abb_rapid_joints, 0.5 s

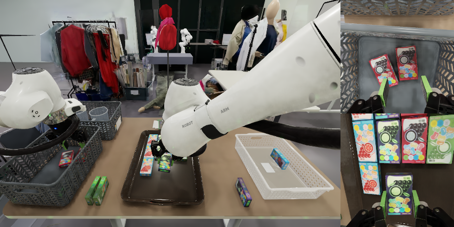R joints 27 7 19 -128 1 147 49, 405 20 64, 9 18 -98, -3 -98 -19, 45. L joints -4 -14 5 -149 6 146 -12, 470 414 80, 17 3 -98, 14 -99 -1, 57. Camera -17 0 532, 86 0 -51, 1 -100 0
T_ROB_R: MoveAbsJ [27.2,7.4,18.9,-127.7,0.7,147.2,48.8], vmax, fine, tool0;
T_ROB_R: g_MoveTo 45.0;
T_ROB_L: MoveAbsJ [-3.9,-13.5,4.6,-148.7,6.1,146.4,-11.7], vmax, fine, tool0;
T_ROB_L: g_MoveTo 57.2;

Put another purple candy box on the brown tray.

T_ROB_R: MoveAbsJ [27.9,10.0,18.8,-124.6,-0.4,147.1,50.6], vmax, fine, tool0;
T_ROB_R: g_MoveTo 44.2;
T_ROB_L: g_MoveTo 58.0;
